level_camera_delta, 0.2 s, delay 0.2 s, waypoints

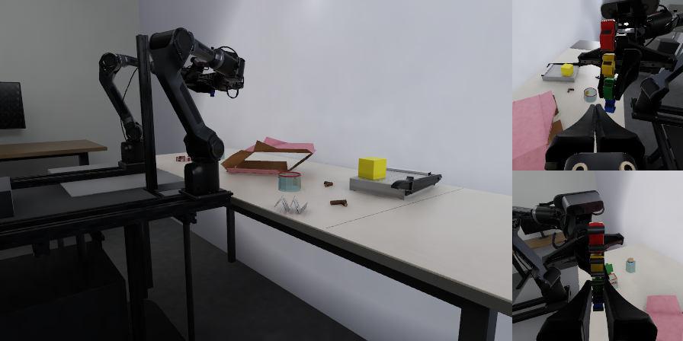R -151 -71 1308, -44 14 89, 89 15 42, 14. L -165 -58 1350, 69 33 -65, -69 0 -73, 0. Camera 271, 0 18 98, 100 1 0

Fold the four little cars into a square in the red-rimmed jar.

R502486496510501492486 L490440490497498500500
